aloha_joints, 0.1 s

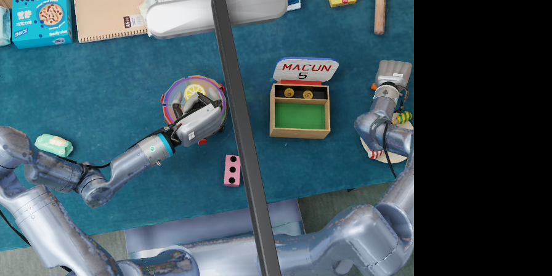R joints 34 -83 14 -68 -9 51 -57, 424 -523 14, 0 -1 -100, 90 -43 0, 15, tips -8 104 112, -23 116 143, -29 85 92, -45 83 82, -60 78 70. L joints -72 -68 4 -121 75 63 105, 379 11 273, 86 -1 -51, -1 -100 1, 58, tips -1 85 126, 15 133 146, 19 66 66, 34 65 59, 50 71 53. Camera -5 43 1221, 28 -4 -96, -15 -99 0
[-1.256, -1.181, 0.062, -2.120, 1.307, 1.104, 1.840, 0.61, -0.001, 0.085, 0.126, 0.015, 0.133, 0.146, 0.019, 0.066, 0.066, 0.034, 0.065, 0.059, 0.050, 0.071, 0.053, 0.600, -1.443, 0.252, -1.179, -0.155, 0.896, -0.999, 0.15, -0.008, 0.104, 0.112, -0.023, 0.116, 0.143, -0.029, 0.085, 0.092, -0.045, 0.083, 0.082, -0.060, 0.078, 0.070]

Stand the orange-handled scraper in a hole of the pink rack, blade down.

[-1.256, -1.181, 0.062, -2.120, 1.307, 1.104, 1.840, 0.68, -0.001, 0.086, 0.126, 0.015, 0.132, 0.146, 0.019, 0.066, 0.066, 0.034, 0.065, 0.059, 0.050, 0.071, 0.053, 0.598, -1.452, 0.251, -1.171, -0.160, 0.897, -0.997, 0.03, -0.009, 0.104, 0.113, -0.023, 0.116, 0.143, -0.030, 0.085, 0.092, -0.045, 0.083, 0.082, -0.060, 0.078, 0.070]
